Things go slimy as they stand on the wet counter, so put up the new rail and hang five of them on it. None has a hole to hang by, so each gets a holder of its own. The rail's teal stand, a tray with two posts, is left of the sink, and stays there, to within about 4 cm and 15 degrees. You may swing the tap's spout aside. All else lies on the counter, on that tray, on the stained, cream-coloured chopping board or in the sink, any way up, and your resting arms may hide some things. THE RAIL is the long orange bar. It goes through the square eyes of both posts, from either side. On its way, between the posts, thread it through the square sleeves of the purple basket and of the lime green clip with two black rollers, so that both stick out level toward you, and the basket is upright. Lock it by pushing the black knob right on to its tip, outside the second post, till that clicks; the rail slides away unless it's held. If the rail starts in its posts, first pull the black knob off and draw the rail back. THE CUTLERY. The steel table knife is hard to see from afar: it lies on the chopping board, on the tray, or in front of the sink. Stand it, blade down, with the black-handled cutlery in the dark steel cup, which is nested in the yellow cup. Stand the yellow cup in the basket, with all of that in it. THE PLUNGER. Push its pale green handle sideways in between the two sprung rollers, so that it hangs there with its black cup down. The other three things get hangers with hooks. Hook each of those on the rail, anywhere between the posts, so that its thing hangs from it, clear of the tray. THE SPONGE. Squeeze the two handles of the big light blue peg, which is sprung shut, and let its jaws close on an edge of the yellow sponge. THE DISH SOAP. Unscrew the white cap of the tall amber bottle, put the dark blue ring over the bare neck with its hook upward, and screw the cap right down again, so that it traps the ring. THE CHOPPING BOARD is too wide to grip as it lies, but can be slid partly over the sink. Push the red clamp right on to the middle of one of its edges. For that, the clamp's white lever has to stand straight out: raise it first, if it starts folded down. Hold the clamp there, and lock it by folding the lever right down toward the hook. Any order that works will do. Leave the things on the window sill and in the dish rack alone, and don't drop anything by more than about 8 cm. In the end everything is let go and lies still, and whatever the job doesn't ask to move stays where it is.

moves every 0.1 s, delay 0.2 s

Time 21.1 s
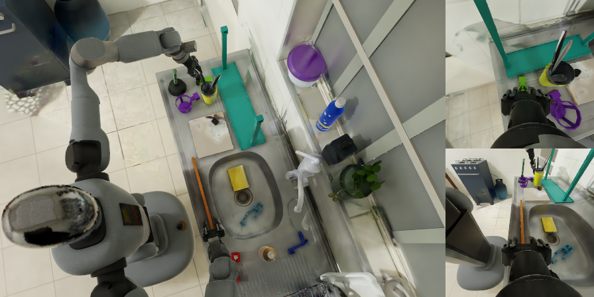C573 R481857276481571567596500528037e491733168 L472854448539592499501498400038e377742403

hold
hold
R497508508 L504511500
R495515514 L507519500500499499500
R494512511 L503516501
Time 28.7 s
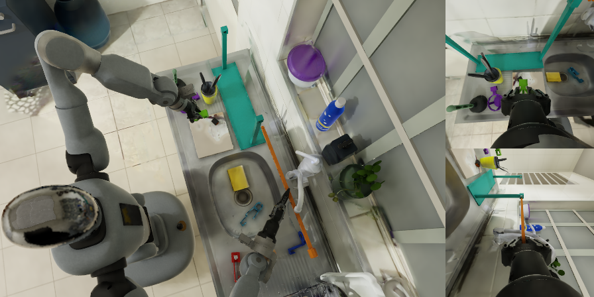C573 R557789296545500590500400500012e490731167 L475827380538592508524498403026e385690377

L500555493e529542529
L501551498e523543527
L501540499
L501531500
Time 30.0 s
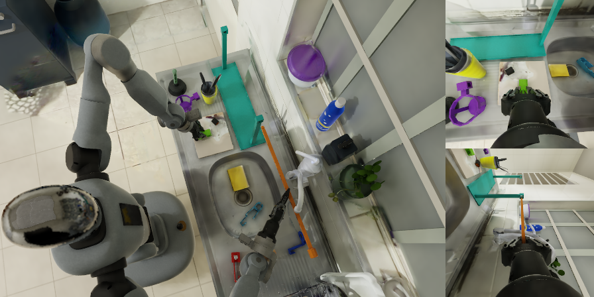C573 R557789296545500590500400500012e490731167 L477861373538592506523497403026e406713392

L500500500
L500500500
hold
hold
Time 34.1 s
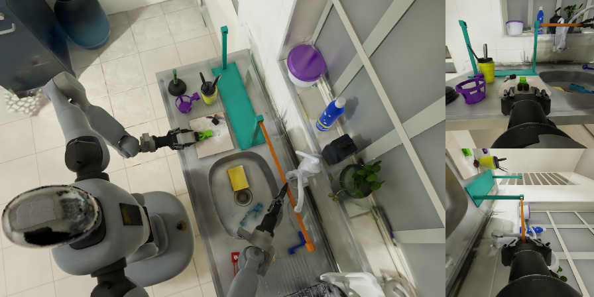C573 R555789302545500589500400500012e492731170 L465858370594524523524500403060e343772390

R497500507
R497501507
R498501506
R498501504
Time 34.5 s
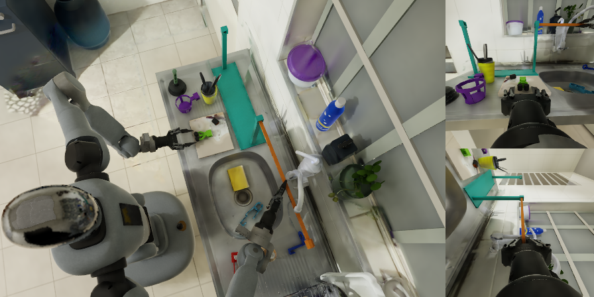C573 R555789304545500589500400500012e493732172 L465858370594524523524500403060e343772390

hold
hold
hold
R496501512
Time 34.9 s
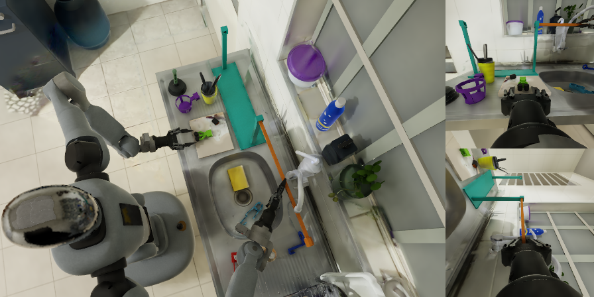C573 R554789305545500590500400500012e494732174 L465858370594524523524500403060e343772390

R492501524
R489500529
R489500529
R489500529
R489500529
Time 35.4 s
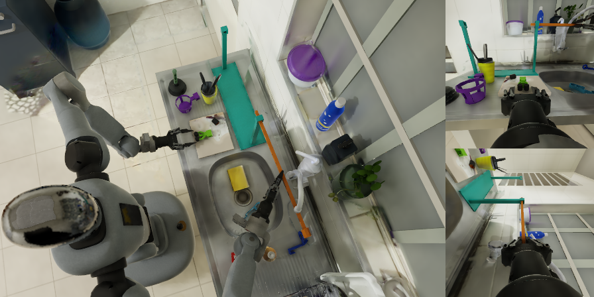C573 R552789314545500589500400500012e496732179 L465858370594524523524500403060e343772390

R489500529
R490500529
R490500529
R490500529
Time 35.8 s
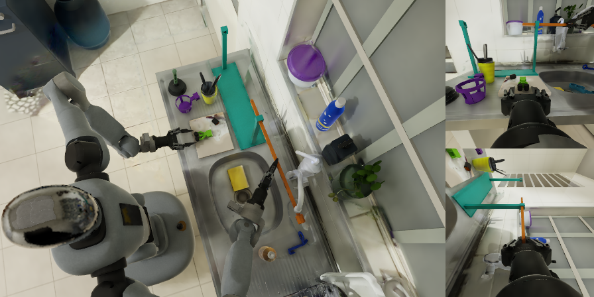C573 R548789326545500589500400500012e500733188 L465858370594524523524500403060e343772390

R490500529
R491500529
R492500527
R493500522
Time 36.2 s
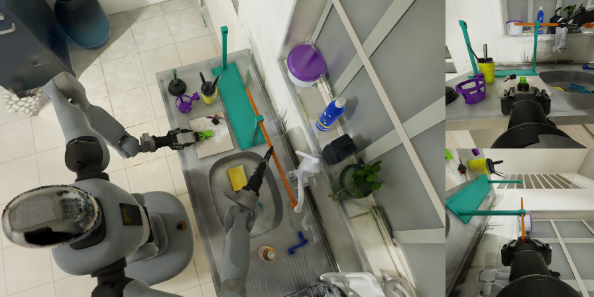C573 R544789338545500589500400500012e502735197 L465858370594524523524500403060e343772390

R495500517e503508512
R498501510e502507506
R498501508
R498500508
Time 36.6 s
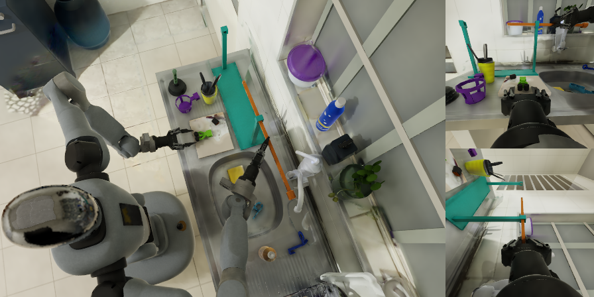C573 R541789346544500590500400500012e504737204 L465858370594524523524500403060e343772390

R498500508
R498501508
R498501507
R499501507
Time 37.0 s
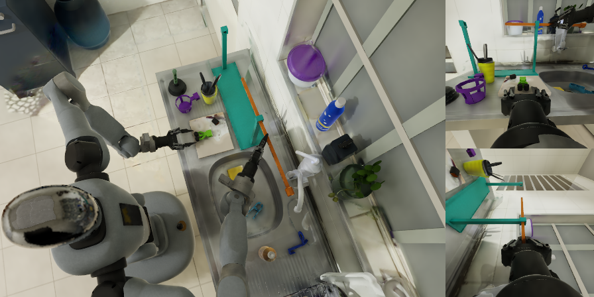C573 R540789350544500590500400500012e504738207 L465858370594524523524500403060e343772390

R499501507
R500501505
R501501501
hold
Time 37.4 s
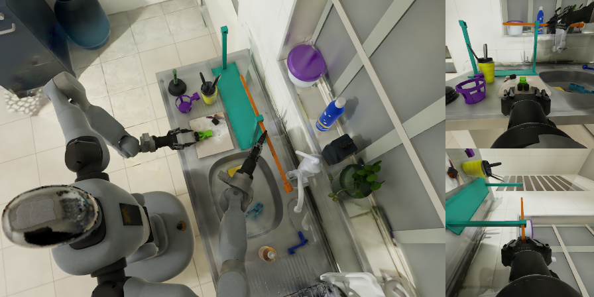C573 R539789352544500590500400500012e504739209 L465858370594524523524500403060e343772390

hold
hold
R501501499500501500534
R501501499500501500534
R499500500500500500527
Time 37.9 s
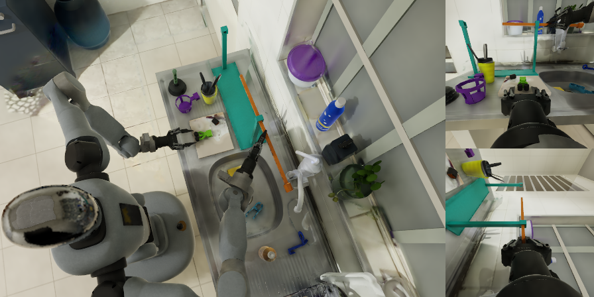C573 R539789353545500590500400500015e504739210 L465858370594524523524500403060e343772390

R499500500500500500509
hold
hold
R493500485
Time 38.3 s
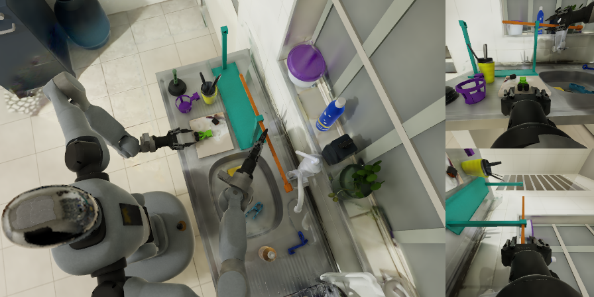C573 R539789352545500589500400500044e504739208 L465858370594524523524500403060e343772390

R488500471
R488499454500499501506
R489497444501498501506
R497498438
R500501438501499501500
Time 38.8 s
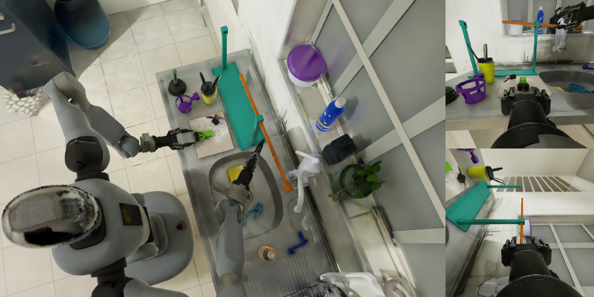C573 R535788339544499590500400499047e502737197 L465858370594524523524500403060e343772390

R507502438e478497443
R513504438
R520504440499502500500
R525504442
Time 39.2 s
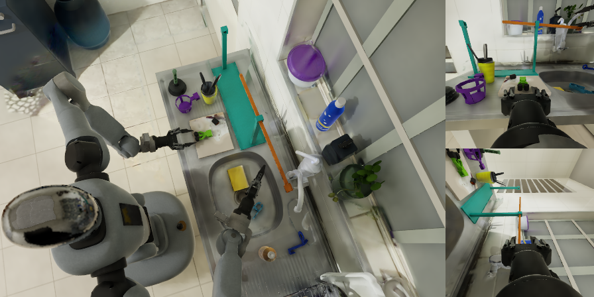C573 R535788314542497591500400497049e495734175 L465858370594524523524500403060e343772390

R534503446498502500500
R543503449497502499500
R529500470
R512501489e496504494
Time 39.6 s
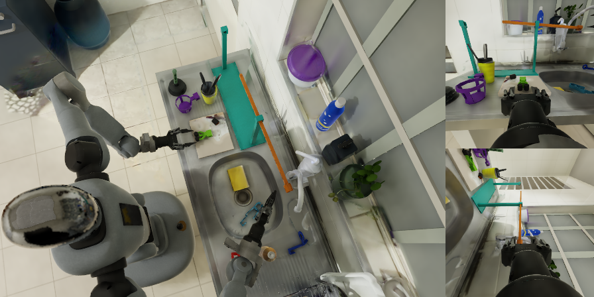C573 R546789291543499590500400499049e485733159 L465858370594524523524500403060e343772390

R500501500e499504498
hold
hold
hold
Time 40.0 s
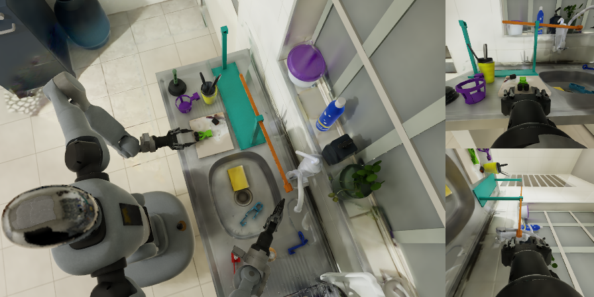C573 R551789286544499590499400500049e483734156 L465858370594524523524500403060e343773390

R506507509502499501500 L511502502499501499500
R510511516503499501500 L520503503498502498500
R508509513 L516502505e492515490
R507504512501499500500 L512504505e489516488
R508501512 L512505506
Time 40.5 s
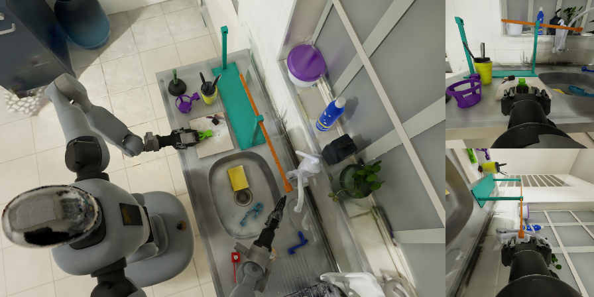C573 R553792290543498590500400497049e486735160 L470859370595523521522498402060e343776389

R507502512 L513503506
R505501508501500501500 L508502503
R503500507 L502502501500500500460e493508492
R503499507 L500502500500500500460e490507490
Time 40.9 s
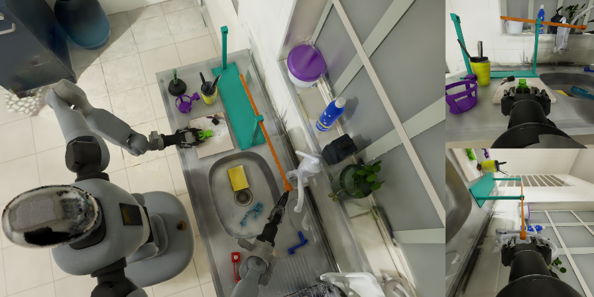C573 R556793294543497590501400497049e490736165 L475860372595523521522498403060e341781386

R503499507 L499502502500500500460
R504499507 L499502502500500501460
R504500507 L499502502501500501460
R503500505 L499502500501500500460e492505492
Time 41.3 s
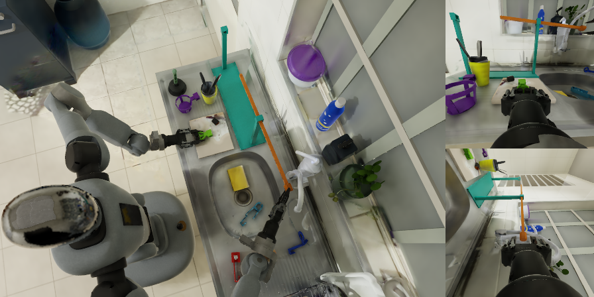C573 R557793297542497591501400496049e491737167 L475860372595522521522497402044e339783383

R502500502500500500460 Le492506492
R501500501500500500460
R500500500500500500462
R500500501500500500475
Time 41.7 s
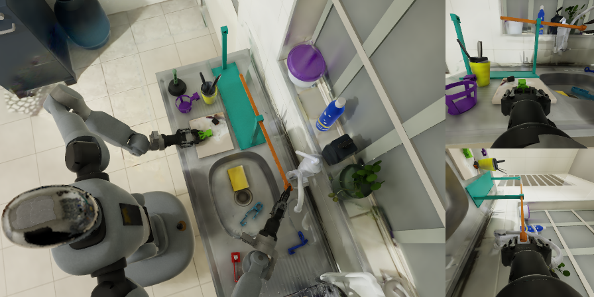C573 R558792299542497591501400496032e492737168 L475860372595522521522498402044e338784382

R500500501500500500475
R500500501500500500475
hold
hold
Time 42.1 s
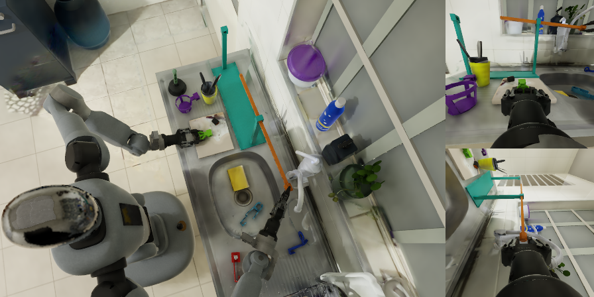C573 R558792299542497590501400496026e492737168 L475860372595522521522498402044e338782383

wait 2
R498498500499500499490 L500483501
R496496499498501499490 L501464502
R495496498 L512444506
R495497497498502500490 L518439512499501498490e504458514
R495496497 L521436517500500498490e489468499
R496496497498502500490 L519437521500499499490
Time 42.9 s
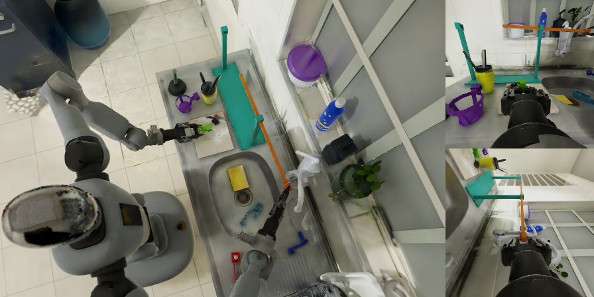C573 R557791299544498590500400498026e491735167 L476847376594525522523498403044e340770388

R498498497 L517437525500499499490
R500499497 L514436529501498499490
R501500497 L511437533501498499490
R501500497 L509438534501498499490
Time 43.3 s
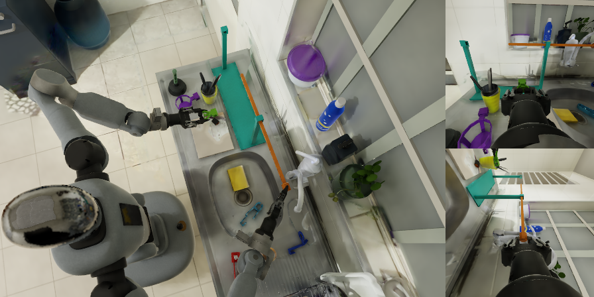C573 R555790298545500589500400500026e490734166 L483825386593527524525498403044e332762385

R501500498 L511443539
R501500498 L515444540501500499490e503514500
R501500498 L527454543501500500490e520510516
L538459542500500500490
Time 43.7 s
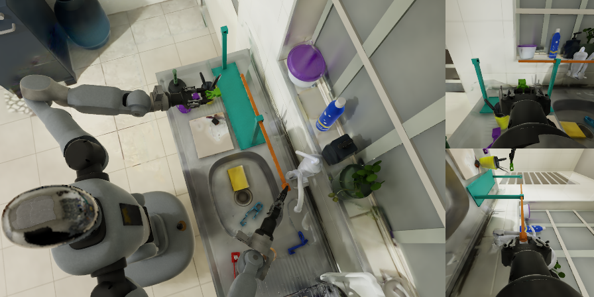C573 R555789298545500589500400500026e490734166 L487804400592530525527498404044e328764381

L547470536500501501490
L552475535500501501490
L531486522
L508490512
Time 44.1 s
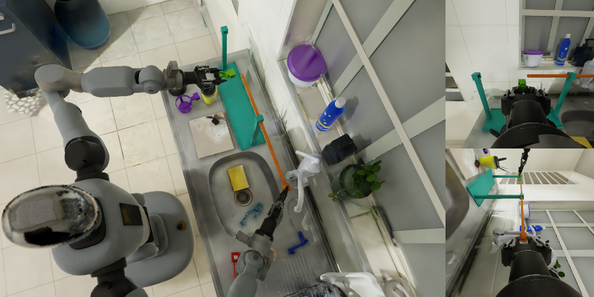C573 R555789298546500589500400500026e490734166 L504792415592533523525497403044e341764391

L499496503
L500496500
L500495500
L500495500
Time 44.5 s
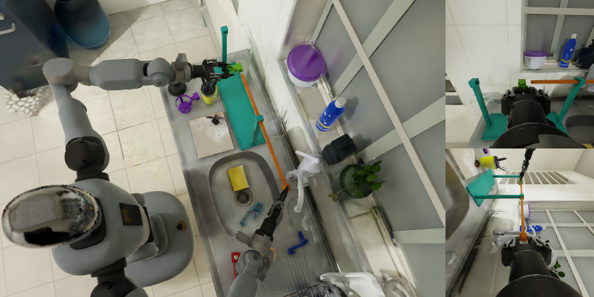C573 R555790298546500589500400500026e490734166 L509790419591534523525497403044e348761395

L500495500
L501496500
L501498500
hold
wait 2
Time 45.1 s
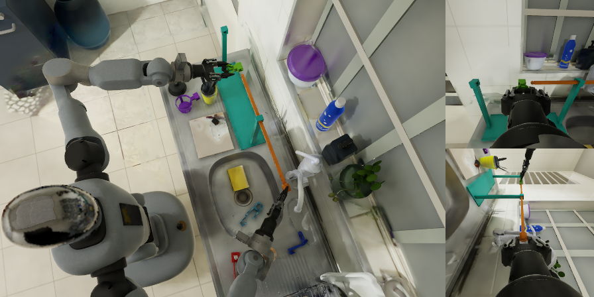C573 R555790298546500589500400500026e490734166 L509789419592533523525497403044e348761395

L501499497500500501490
L502498494500500502490
L502497493
L502498493499501502490
L502499493499501503490
L503498494
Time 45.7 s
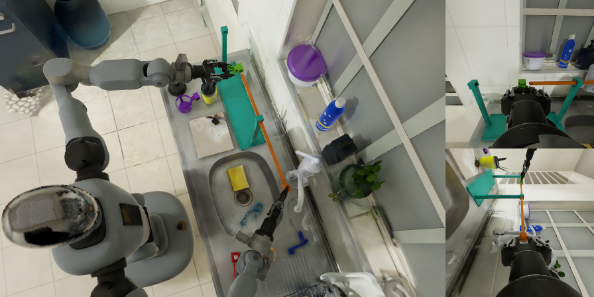C573 R555790298546500589500400500026e490734166 L509789417591535523525497403044e349761395

L502499493
L502500493
L503500492
L503501493
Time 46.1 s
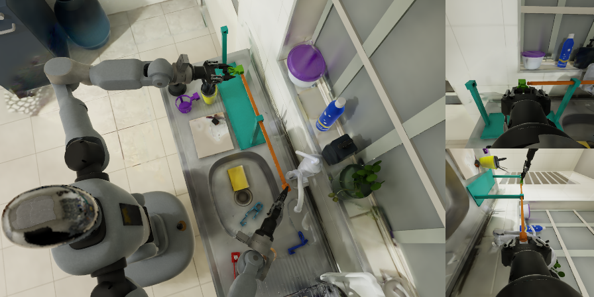C573 R555790298546500589500400500026e490734166 L510788415590537522525498403044e350761396

L502501492
L502502492
L503501491
L504500490
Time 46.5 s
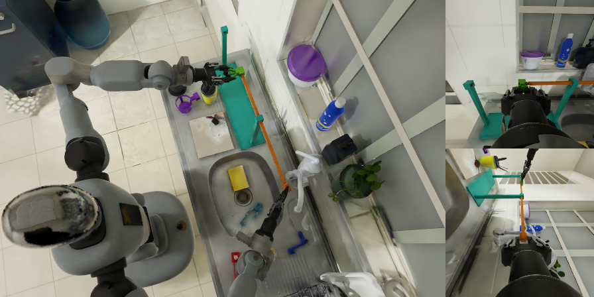C573 R555790298546500589500400500026e490734166 L510788413590537523525498403044e351760396

L504500490
L504499489
L503500491
L503500492
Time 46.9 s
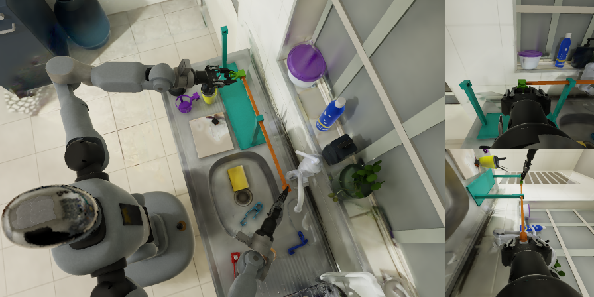C573 R555790298546500589500400500026e490734166 L511788410590537523525498403044e352760397

L503500492
L503500491
L503500491
L503500491
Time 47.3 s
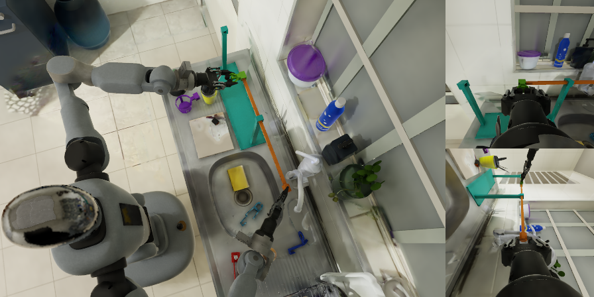C573 R555790298546500589500400500026e490734166 L512788408590537523525498403044e353759397

L503500492
L503500491
L503500491
L503500491
